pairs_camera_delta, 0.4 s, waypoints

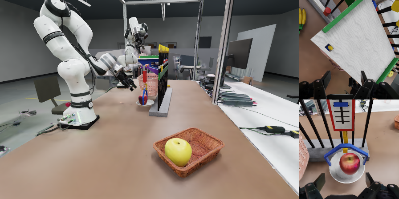R -121 -83 1127, 70 71 9, -19 31 -93, 88. L -76 -473 1352, 26 96 -12, 55 -25 -80, 69. Camera 454, 0 -95 -32

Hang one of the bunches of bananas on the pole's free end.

R: position x=-1 y=+1 z=+1 rotation rx=+0.1 ry=+0.0 rz=+0.2 grip=+1 | L: position x=-49 y=+29 z=+14 rotation rx=+7.8 ry=-0.6 rz=-0.1 grip=+1
